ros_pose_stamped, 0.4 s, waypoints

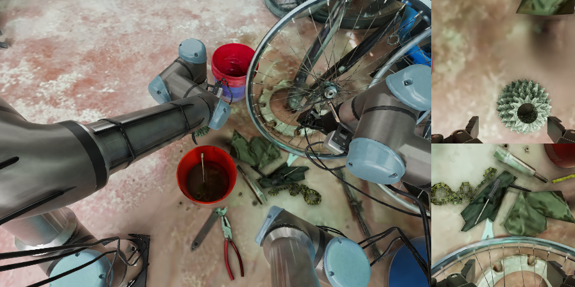R 344 -310 222, 21 6 -98, 56 81 17, 88. L 535 42 74, 0 0 -100, -94 34 0, 88. Camera 81 9 766, 41 -4 -91, -4 -100 2
right_pose: {position: {x: 0.3440, y: -0.3101, z: 0.2222}, orientation: {x: 0.300, y: 0.948, z: 0.061, w: 0.093}}
right_gripper: {position: 0.0876}
left_pose: {position: {x: 0.5350, y: 0.0421, z: 0.0742}, orientation: {x: -0.573, y: 0.820, z: -0.001, w: 0.001}}
left_gripper: {position: 0.0876}

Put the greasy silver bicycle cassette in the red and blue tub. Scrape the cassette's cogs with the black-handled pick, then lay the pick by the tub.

right_pose: {position: {x: 0.2781, y: -0.2672, z: 0.1035}, orientation: {x: 0.476, y: 0.879, z: 0.020, w: 0.011}}
left_pose: {position: {x: 0.5350, y: 0.0421, z: 0.0742}, orientation: {x: -0.573, y: 0.819, z: -0.002, w: 0.002}}
